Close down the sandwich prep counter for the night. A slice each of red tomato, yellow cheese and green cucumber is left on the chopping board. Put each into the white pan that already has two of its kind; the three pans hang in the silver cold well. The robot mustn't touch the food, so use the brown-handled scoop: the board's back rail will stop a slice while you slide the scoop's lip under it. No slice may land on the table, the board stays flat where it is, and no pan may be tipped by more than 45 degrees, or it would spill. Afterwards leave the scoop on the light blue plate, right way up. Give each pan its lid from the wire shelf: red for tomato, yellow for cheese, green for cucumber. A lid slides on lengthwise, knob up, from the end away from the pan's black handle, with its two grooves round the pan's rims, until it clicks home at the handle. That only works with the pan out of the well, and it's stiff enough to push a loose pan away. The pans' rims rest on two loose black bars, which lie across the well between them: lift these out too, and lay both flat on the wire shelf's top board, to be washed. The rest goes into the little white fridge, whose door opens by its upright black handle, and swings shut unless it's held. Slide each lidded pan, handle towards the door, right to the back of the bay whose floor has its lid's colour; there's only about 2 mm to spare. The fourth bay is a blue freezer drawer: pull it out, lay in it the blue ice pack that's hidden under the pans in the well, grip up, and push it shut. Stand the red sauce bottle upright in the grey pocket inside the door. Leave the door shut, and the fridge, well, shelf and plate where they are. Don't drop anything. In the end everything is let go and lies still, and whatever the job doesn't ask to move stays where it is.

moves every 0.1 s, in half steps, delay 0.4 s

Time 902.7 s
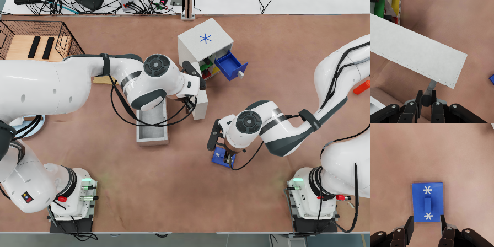C570 R549738301500600500533499595044e656631338 L505714350524596517557500418017e400596285

R502498498
R502498496
R504498496
R504498496
R504498496
R502498498
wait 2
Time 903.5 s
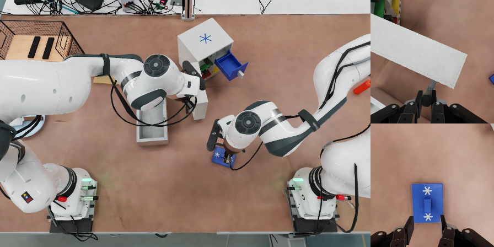C570 R549738301500600501532499595044e655631338 L505714350524596517557500418017e400596285

hold
R502528498
R502554498
R500554496
R496562496504498502492
R492560496508498504492
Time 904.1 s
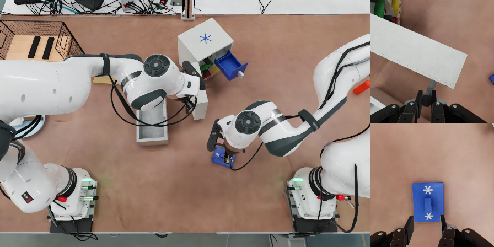C570 R549738301501600500533500594044e655631338 L505714350524596517557500418017e400596285

R490560496508498504492
R490548498508496504500
R490542500508496504500
R488536504508496504500
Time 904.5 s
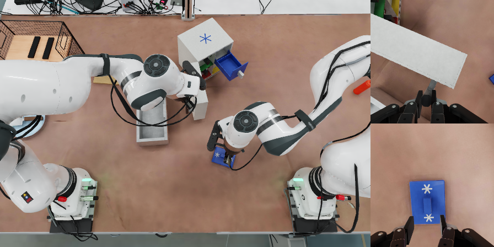C570 R550745300502600497535502594040e653632339 L505714350524596517557500418017e400596285

R488534504508496504500
R486528504508496504500
R486526504508496504500
R486526504508496504500
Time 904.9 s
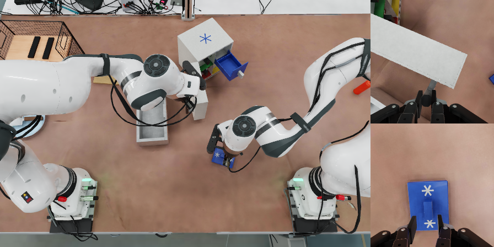C570 R551751299502600497535502594036e650634341 L505714350524596517557500418017e400596285

R486528504508496504500
R488530504508496504500
R488526502508496504500
R488518502506496504500
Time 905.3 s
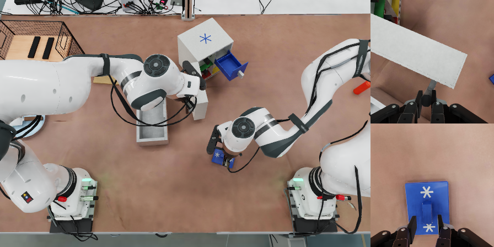C570 R551754300502600497535502594036e649635341 L505714350524596517557500418017e400596285

R486514500506496504500
R486510502506496504500
R488510500506496504500
R488510500506496504500
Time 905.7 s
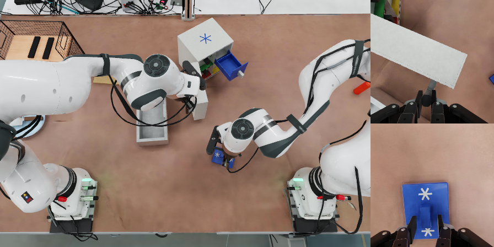C570 R551757300502600497535502594036e648635342 L505714350524596517557500418017e400596285

R490510498506496502500
R492506498 L498498502
R494504500
R498500502
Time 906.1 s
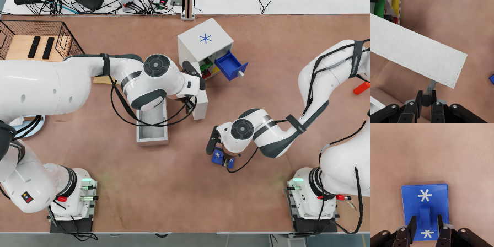C570 R550758300501600498535501594036e647636342 L505714350524596517557500418017e400596285

R502500504 L498498502
R504500504
R504500502
R504500502 L498498504
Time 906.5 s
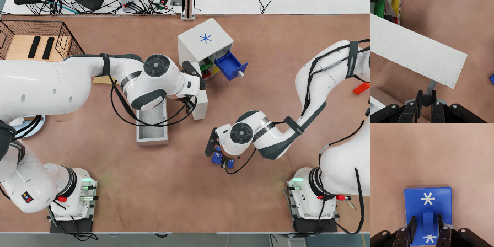C570 R549759300500600500533499594036e645636342 L505714350524596517557500418017e400596285

R504498502
R504498500
R504498500
R504498500
R504498500500500500464
R504498500500500500464
R504498500500500500465
R502498498500500500482
R502500498500500500485
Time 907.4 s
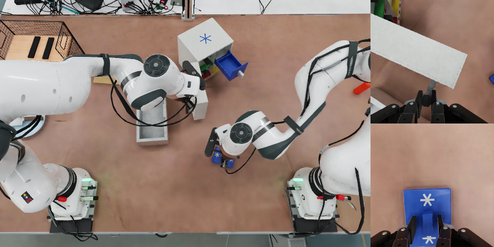C570 R548759300501600501534499594036e644636342 L505714350524596517557500418017e400596285

R502500498500500500485
R502500498500500500485
hold
hold
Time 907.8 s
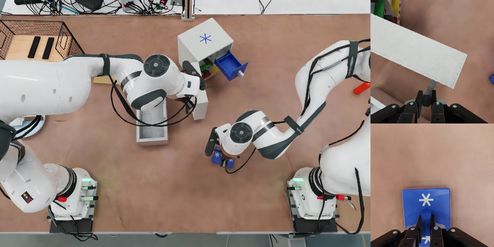C570 R549759300501600501534499594015e645636342 L505714350524596517557500418017e400596285

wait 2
R500470500
R502442500
R506418508498502502490
R516408512494504500490
R528414526492506498490 L498498502
R538422536490506498490
R542430542490508498490 L498498504
R544434542488508500490
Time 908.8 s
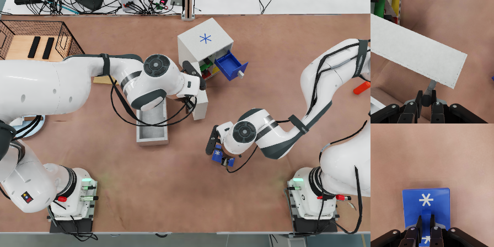C570 R548751301499600503535497594015e650634341 L505714350524596517557500418017e400596285

R542436540488508500490
R538434538486508502490
R536434538486508502490
R534432536486508502490
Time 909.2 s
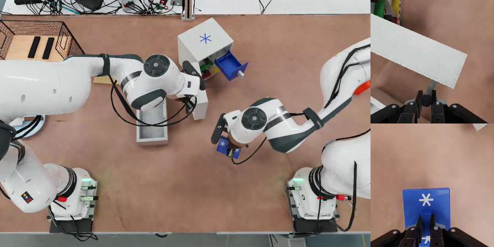C570 R554740309499600504540497591015e663631336 L505714350524596517557500418017e400596285

R532432536486506504490
R532432536484506504490
R530430538484506504490
R528428542484508504490
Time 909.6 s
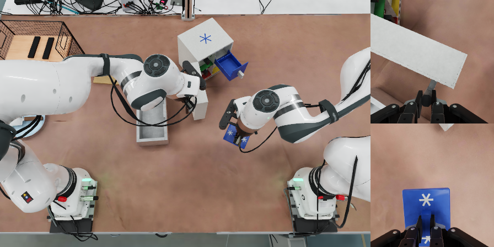C570 R561731319499600504547497588015e676631330 L505714350524596517557500418017e400596285

R524428544484508506490
R522426544486506506490
R520430548486506506490
R518430550484508506490
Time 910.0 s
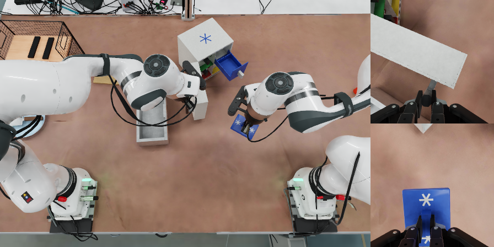C570 R568722327499600503553498585015e686634325 L505714350524596517557500418017e400596285

R512434556484510506490
R506438560484510506490
R498442566484512508490
R492446568486512508490
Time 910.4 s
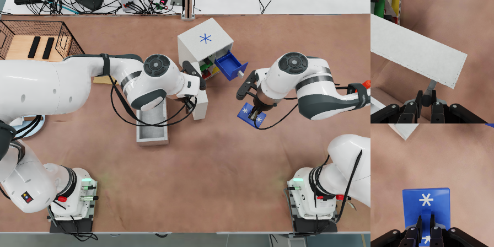C570 R574714336498600502559499580015e693636320 L505714350524596517557500418017e400596285

R486452572486514506490
R482460576484514506490
R476468578484514506490
R468472582486516504490
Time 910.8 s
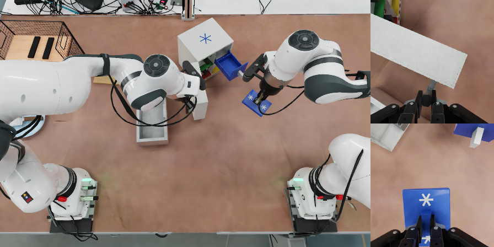C570 R578706348497600501567501574015e696636318 L505714350524596517557500418017e400596285

R460474584486514502490e434458534
R456474584488516500490
R450476586490514500490
R446476588490514500490 L498498504
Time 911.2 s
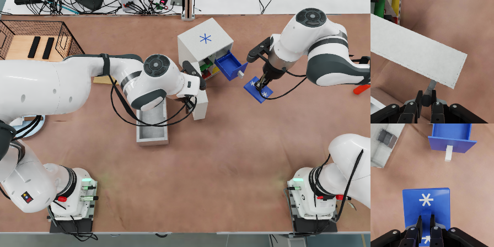C570 R579702360493600500575505566015e695637319 L505714350524596517557500418017e400596285

R438478588492510500490
R432482588492508502490
R424484586492504502490
R420486584492500504490
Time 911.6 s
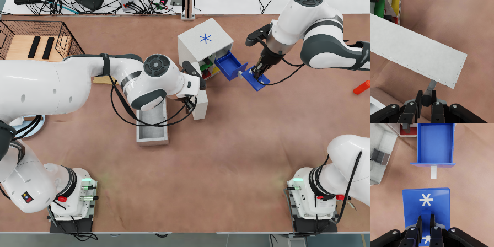C570 R577700373492600497581509559015e690636323 L505714350524596517557500418017e400596285

R420488584494498504490
R420486584494494504490
R422486584494494504490
R424484584496494504490
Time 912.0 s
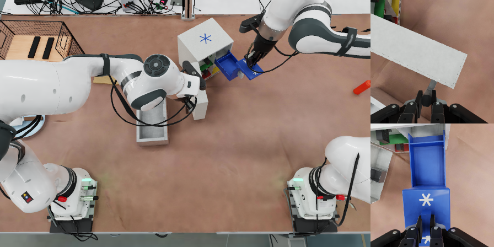C570 R571700386491600496584510553015e681635330 L505714350524596517557500418017e400596285

R440482560496494502490
R458478534496492502490
R472498512496492504490
R482522500496492506490
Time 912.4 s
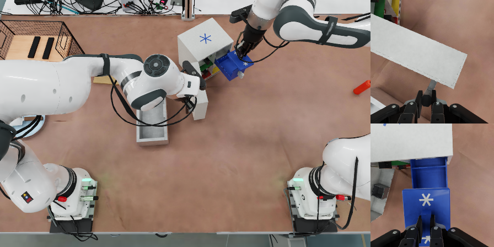C570 R563702398490599494585512552015e671637336 L505714350524596517557500418017e400596285

R486540496494492506490
R482546494494492508490
R478542492494492510490
R474526492496492512490
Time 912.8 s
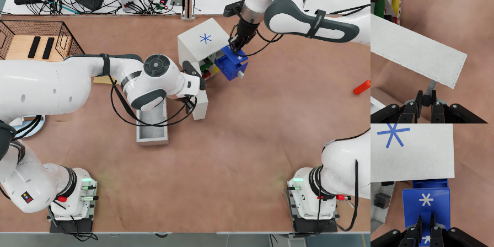C570 R559703404490599494585512552015e664638340 L505714350524596517557500418017e400596285

R474520492496492512490
R476516494498492512490
R478516496498492510490
R478516496500492510490
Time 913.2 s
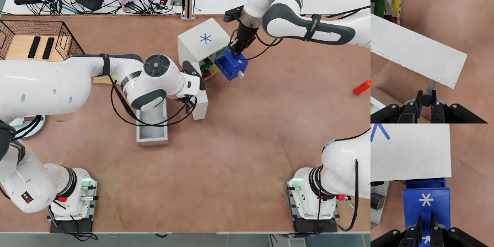C570 R560710404490599492585513551015e664639340 L505714350524596517557500418017e400596285

R478518496500492510490
R478518496500492510490
R480516498500492510490 L498498502
R480510498500492508490
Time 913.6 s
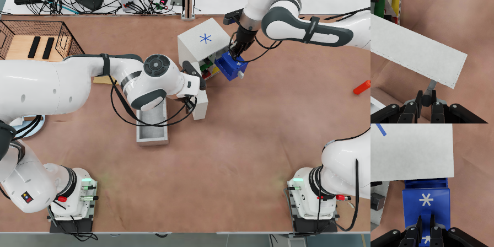C570 R560713403489599490585515551015e665641341 L505714350524596517557500418017e400596285

R480506500502492508490 L498498504
R480502500502492508490
R480500500502492508490
R482500502502492508490 L498498502
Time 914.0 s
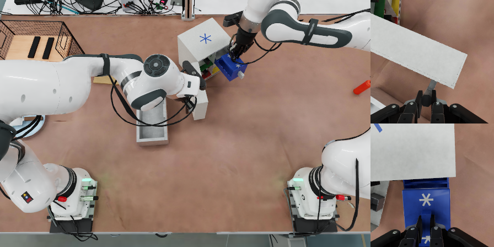C570 R560715403488599489584516551015e666642341 L505714350524596517557500418017e400596285

R482500502502492508490
R484500500502494506490 L498498502
R488500498
R492500498
hold
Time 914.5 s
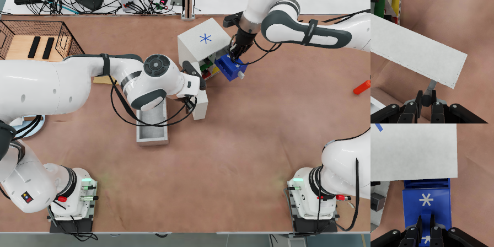C570 R559716403486599489584517552015e666642341 L505714350524596517557500418017e400596285

L498498502
hold
hold
R502500494 L498498504
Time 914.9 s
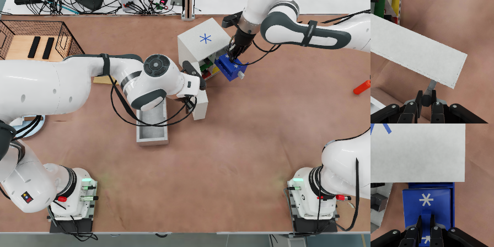C570 R557716403485598490582518554015e666642341 L505714350524596517557500418017e400596285

R506502486
R506502486
R506502488
R506506492 L498498502
R504512496
R502518496
R502522498
R500516498 L498498504
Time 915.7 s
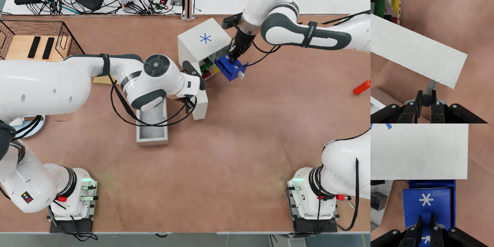C570 R558717402485598490582518555015e666643341 L505714350524596517557500418017e400596285

R500510500
R506506506502502496490 L498498502
R512504510504502494490 L498498502
R512504510504502494490
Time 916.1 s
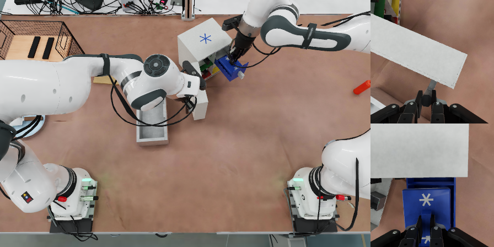C570 R558719401485598489582519554015e667643341 L505714350524596517557500418017e400596285

R512504510504502494490 L498498504
R510510510508502488490 L498498504
R508514508510502484490
R504518504512502478490
R500518502514502476490 L498498502
R500510502512504478490
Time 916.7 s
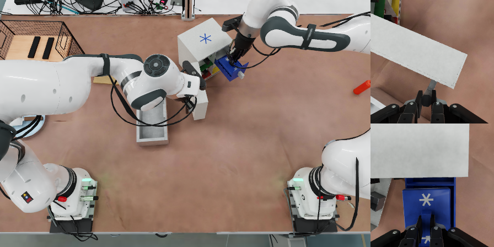C570 R558720402485598490582519554015e667643341 L505714350524596517557500418017e400596285

R502506504514504476490 L498498502
R504506504516504474490
R504502504514504478490
R506498504510504482490
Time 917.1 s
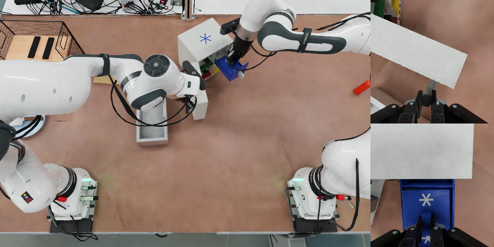C570 R558724402489599493582513556015e665643342 L505714350524596517557500418017e400596285

R506494504508504486490
R506492504506504490490
R506494504506504490490
R506494504506504490490
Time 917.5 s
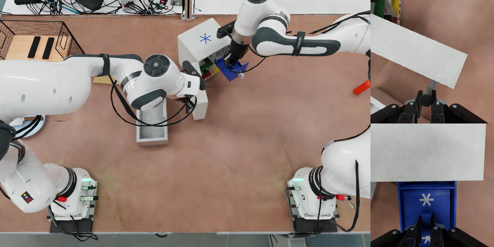C570 R558725402496600497583505556015e662641342 L505714350524596517557500418017e400596285

R506494504506502490490
R506494504504502492490
R504494504
R504496506
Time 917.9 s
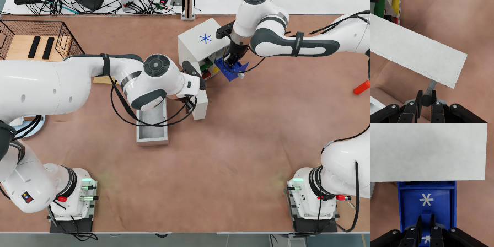C570 R558725402498600498583503555015e661640342 L505714350524596517557500418017e400596285

R502500504
hold
R500504502
R500502502
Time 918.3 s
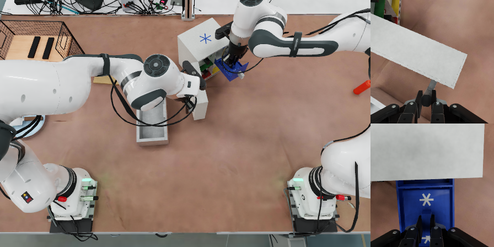C570 R559724402502600501584498555015e659638341 L505714350524596517557500418017e400596285

R500502502
R500502502
hold
R500502502
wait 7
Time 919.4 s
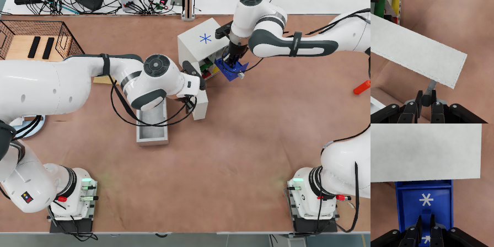C570 R559724402502600501584498554015e659638341 L505714350524596517557500418017e400596285

hold
R502508500
R502518500
R500518500
R500516500
R498510500
R498506502
R498504502502498502517
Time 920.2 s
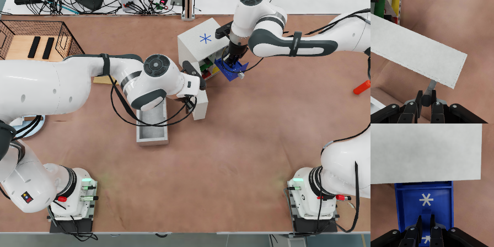C570 R559725402502600500584499554015e659639342 L505714350524596517557500418017e400596285

R498504502502498502517
R498504502502498502517
R496502500502498502509
R490500496
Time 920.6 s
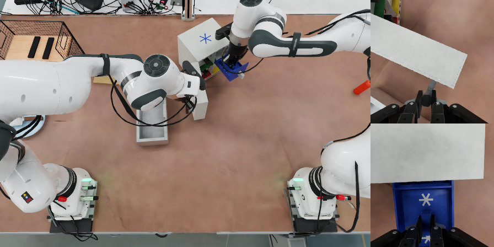C570 R559726402502600499584499554015e659639342 L505714350524596517557500418017e400596285

R490498494
R492498494
R494500492
R496500492
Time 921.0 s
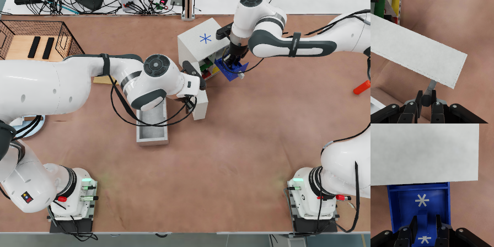C570 R560727403502600500584498554032e659639342 L505714350524596517557500418017e400596285

R498500494
hold
R500470500
R502442500
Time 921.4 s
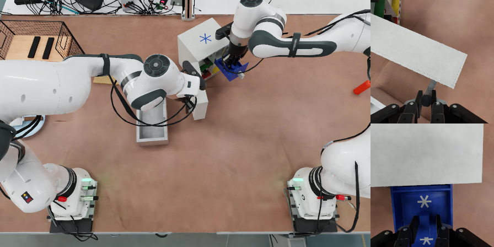C570 R559727403501600500584499554032e659639342 L505714350524596517557500418017e400596285

R504418500
R510404500
R514398498
R514398494494502494500
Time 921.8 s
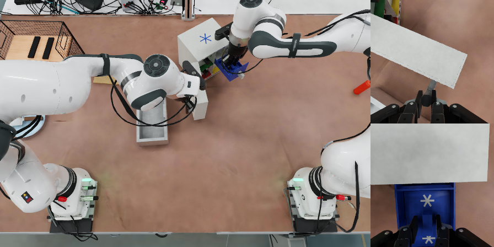C570 R558726402501600501583499555032e659639342 L505714350524596517557500418017e400596285

R518402482496500496500
R524408474500500498500
R538438450508500504500
R554468428514502508500
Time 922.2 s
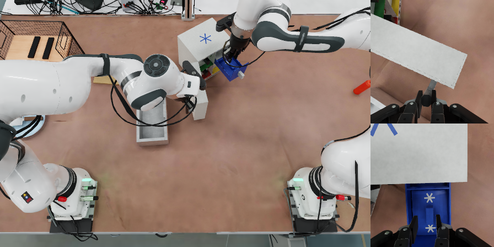C570 R557713403499600503584499555032e661637340 L505714350524596517557500418017e400596285

R564496410518502510500
R570516404522506512500
R570524406524506512500
R564528408526506512500e610480398
